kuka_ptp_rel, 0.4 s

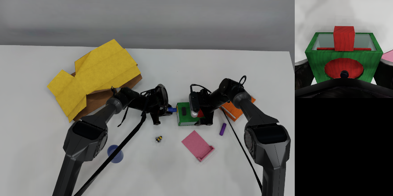R joints 3 143 -98 28 55 -104, 440 -156 27, -4 37 -93, -100 -9 0, 83. L joints -23 154 -109 -66 47 109, 450 -43 32, 7 -76 -64, 100 10 -1, 24. Camera 37 43 1065, 41 0 -91, 2 -100 1

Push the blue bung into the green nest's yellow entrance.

R: GRIP(42.3)
L: PTP_REL {A1 -0.61, A2 0.68, A3 -1.24, A4 0.26, A5 -0.21, A6 -0.97}
L: GRIP(0.0)
